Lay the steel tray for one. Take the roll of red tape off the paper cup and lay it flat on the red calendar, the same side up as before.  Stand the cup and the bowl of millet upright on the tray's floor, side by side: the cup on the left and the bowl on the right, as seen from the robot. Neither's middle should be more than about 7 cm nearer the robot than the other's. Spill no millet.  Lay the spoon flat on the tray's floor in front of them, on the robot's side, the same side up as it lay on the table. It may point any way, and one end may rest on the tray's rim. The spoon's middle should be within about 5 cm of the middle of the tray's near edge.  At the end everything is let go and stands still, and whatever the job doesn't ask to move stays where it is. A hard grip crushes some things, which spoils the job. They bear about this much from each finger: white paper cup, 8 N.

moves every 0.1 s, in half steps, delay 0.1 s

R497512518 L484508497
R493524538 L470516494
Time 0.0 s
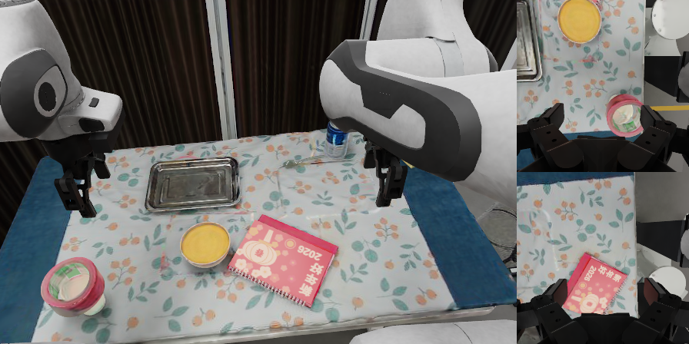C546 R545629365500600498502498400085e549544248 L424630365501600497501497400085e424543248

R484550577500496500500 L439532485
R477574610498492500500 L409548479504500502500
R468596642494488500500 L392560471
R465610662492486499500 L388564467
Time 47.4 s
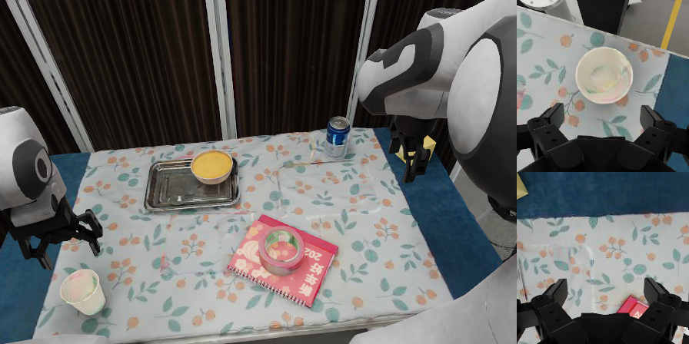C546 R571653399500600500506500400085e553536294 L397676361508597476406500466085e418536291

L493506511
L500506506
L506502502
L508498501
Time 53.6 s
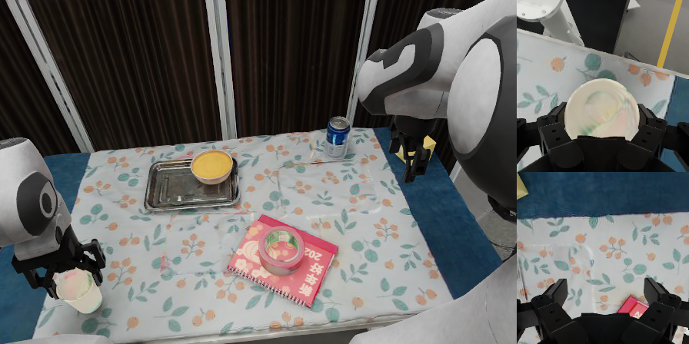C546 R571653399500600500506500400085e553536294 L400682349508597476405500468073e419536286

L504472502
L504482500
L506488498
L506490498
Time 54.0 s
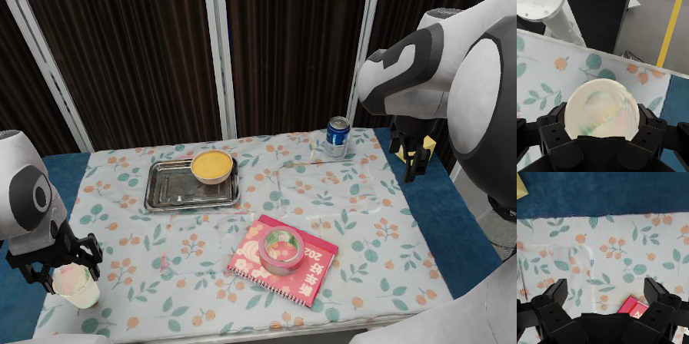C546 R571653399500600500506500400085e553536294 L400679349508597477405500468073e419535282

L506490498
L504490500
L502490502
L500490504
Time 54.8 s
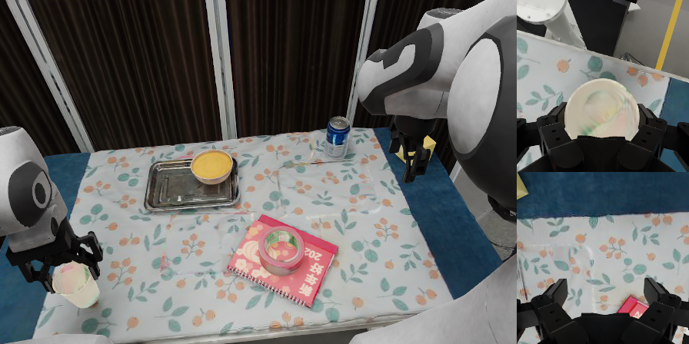C546 R571653399500600500506500400085e553536294 L401677349508597476405500467073e420535280

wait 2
L507500519500498500500
L513496535500496500500
L526492570500490500500
L538488599498486498500
L552490631498480496500
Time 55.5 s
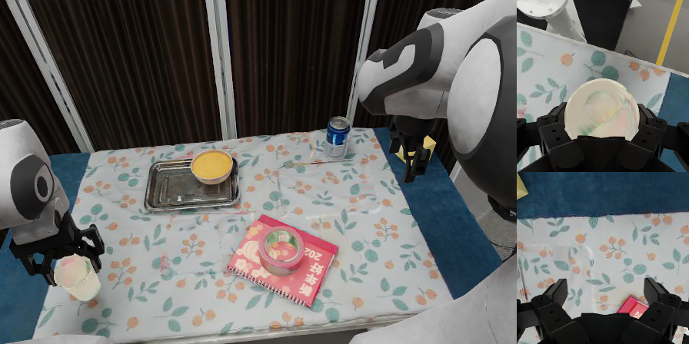C546 R571653399500600500506500400085e553536294 L402675354507597477406499465073e420535282

L556494647496476496500
L557500657494472496500
L557502661492468495500
L555504661492466495500
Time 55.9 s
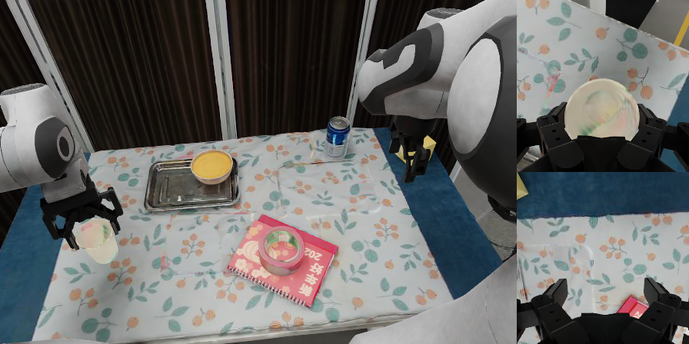C546 R571653399500600500506500400085e553536294 L409669373510597480411499454073e420536292

L555504663495464494500
L555502663497462494500
L557502663497462494500
L557500663497462494500
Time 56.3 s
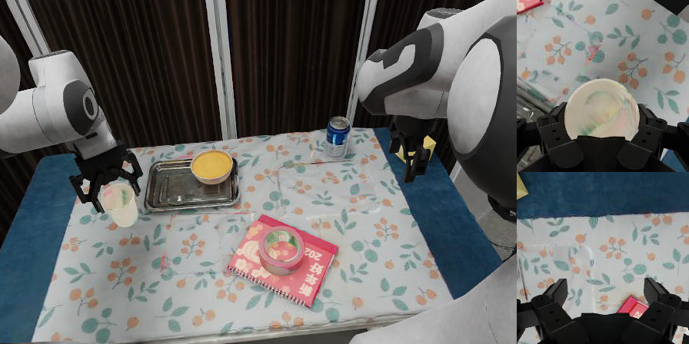C546 R571653399500600500506500400085e553536294 L417666395513597481420499440073e421539307

L557502663497462494500
L557514665497464494500
L557526667497464494500
L553556657497468494500
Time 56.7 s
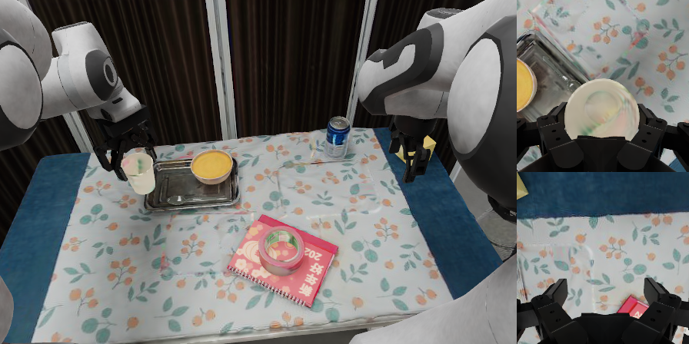C546 R571653399500600500506500400085e553536294 L425663416517597484433499426073e423545321

L550582647497472494500
L541604616497476494500
L531616589497480494500
L519606562498484494500
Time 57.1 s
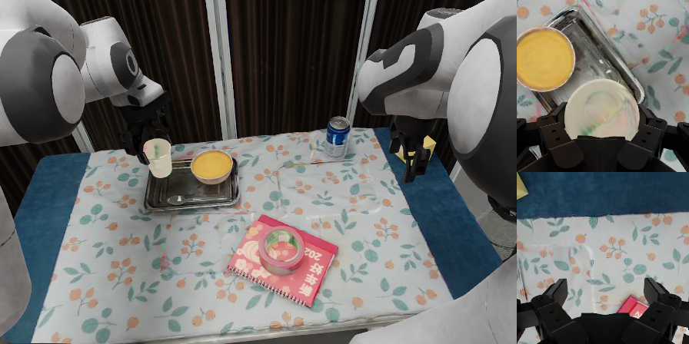C546 R571653399500600500506500400085e553536294 L431670434519597485443498418073e424555336

L512592547502488494500
L509568535504492494500
L508552527504494496500
L508540523504494496500
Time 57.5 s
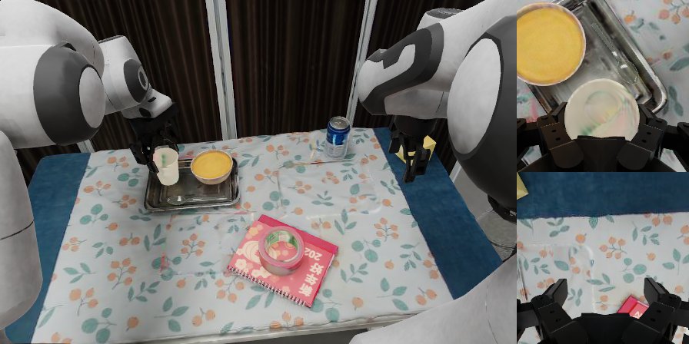C546 R571653399500600500506500400085e553536294 L432682438520597484447497416073e424562343

L508536521504496494500
L506530521504496494500
L506528521504496494500
L506526521504496494500
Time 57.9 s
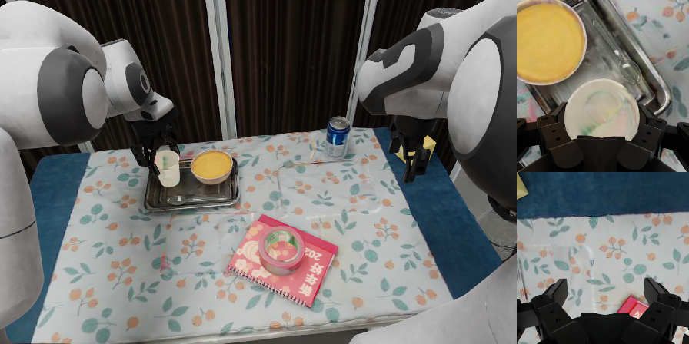C546 R571653399500600500506500400085e553536294 L432684438520597484447497415073e425563344

L506524521504496494500
L507524519504496496500
L507524519504496496500
L505524516502498496512
L503518512502500496512
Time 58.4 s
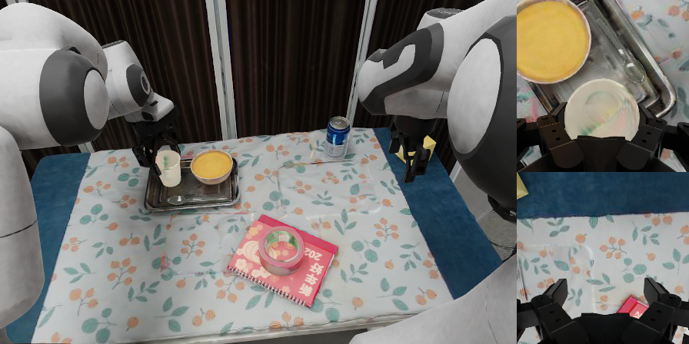C546 R571653399499600500506500400085e553536294 L433685440521597486448499414073e425564345

L501510508502502498511
hold
L498494500
L500492496
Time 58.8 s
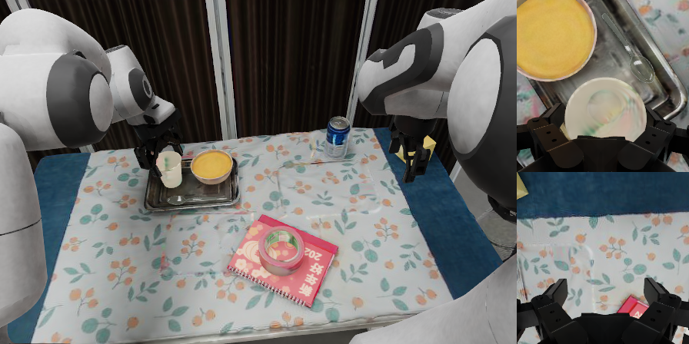C546 R571653399499600500506500400085e553536294 L433688441522597487449500414085e425566347

L498492496
L498494494
L498494494
L498494494
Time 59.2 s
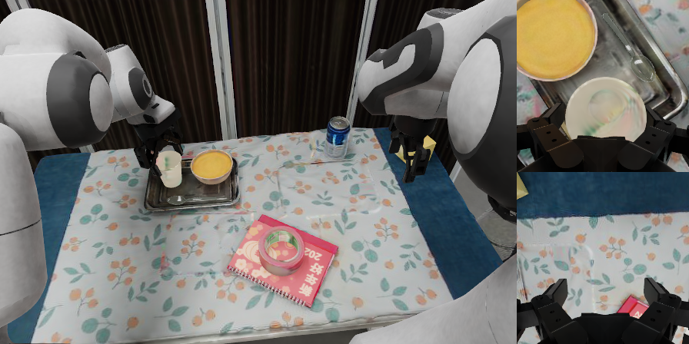C546 R571653399499600500506500400085e553536294 L433688442522597487448500415085e425566347

L498494494
L498494494
L499496492
L499498492
L499500490
L499502490
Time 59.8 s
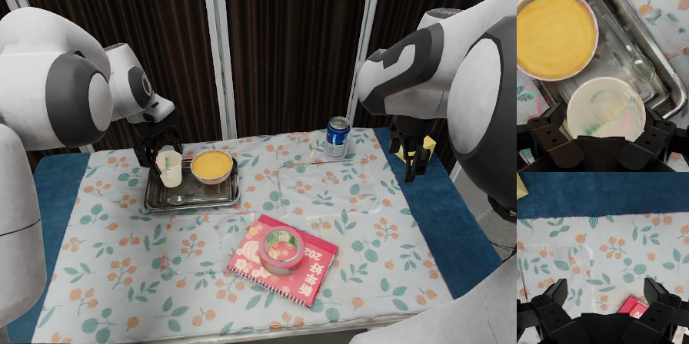C546 R571653399499600500506500400085e553536294 L433687442522597487448501415085e425566347

L499500492
L500500496
hold
hold
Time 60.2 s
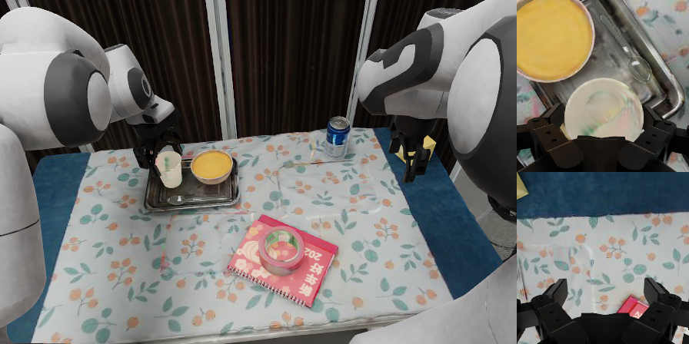C546 R571653399499600500506500400085e553536294 L433687441522597487448500415085e425565346

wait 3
L500480500
L500460500
L495418494
L489384485
L477366468
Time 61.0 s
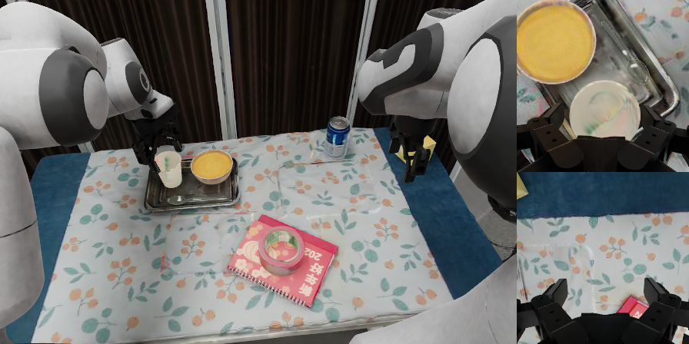C546 R571653399499600500506500400085e553536294 L433683441523597487448501415085e424564345

L466362451
L461384443
L459408438498498506500
L464440449498500506500
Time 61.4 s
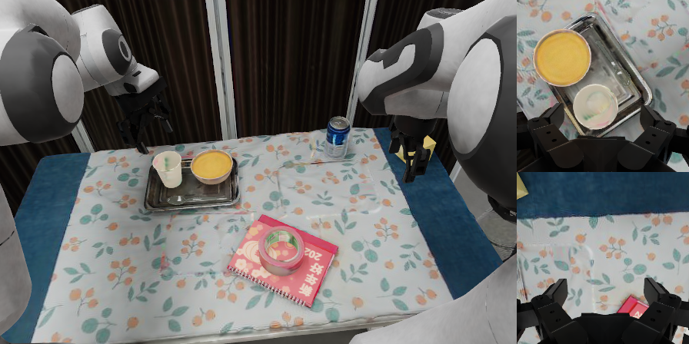C546 R571653399499600500506500400085e553536294 L431661436525596488448503414085e423554334

L471464462497500508500
L480486476497500508500
L485500487497502508500
L486506495497502508500
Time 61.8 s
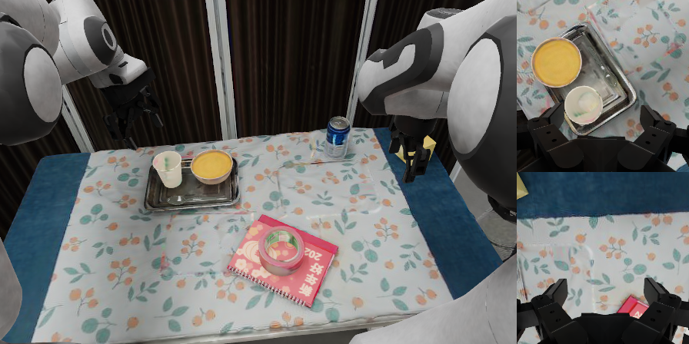C546 R571653399499600500506500400085e553536294 L428654431525596488449503414085e422549328

L486508497497502508500
L486506499497502508500
L486504499497502508500
L490504501498500506500
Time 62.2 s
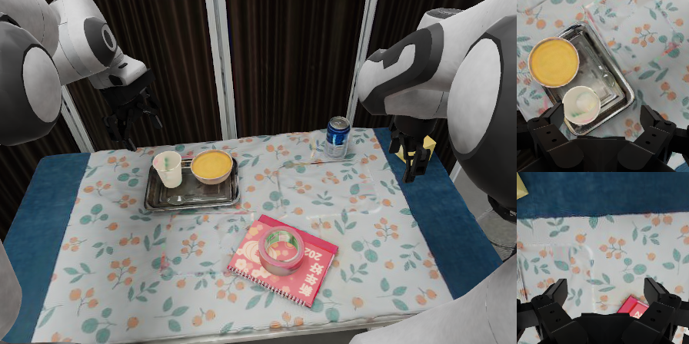C546 R571653399499600500506500400085e553536294 L427654430524596487448502414085e422548327

L494502502
L498502504
L498502504
L500502504
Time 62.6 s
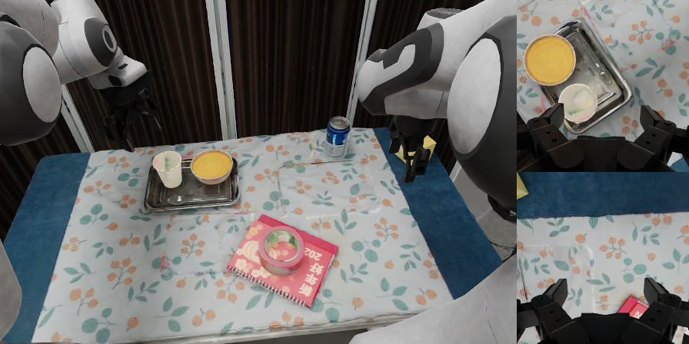C546 R571653399499600500506500400085e553536294 L426654430522597486448500415085e422548327

L500502506
L502502506
L502502506
L502502506
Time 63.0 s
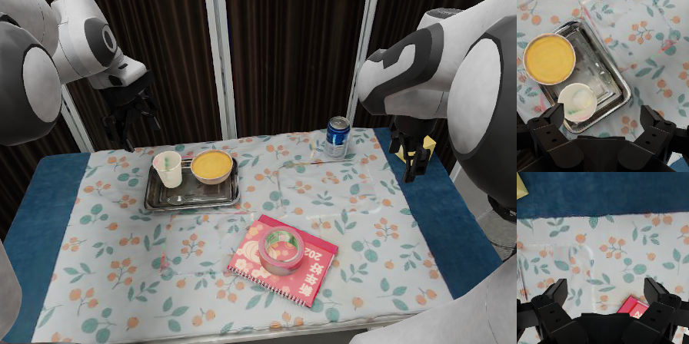C546 R571653399499600500506500400085e553536294 L426654430522597486449500414085e422548327

L502500506
L502500504
hold
hold
hold
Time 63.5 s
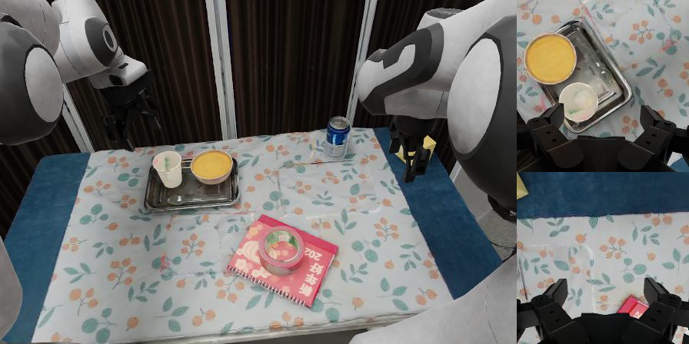C546 R571653399499600500506500400085e553536294 L426655430522597486449500414085e422549328

hold
hold
hold
hold
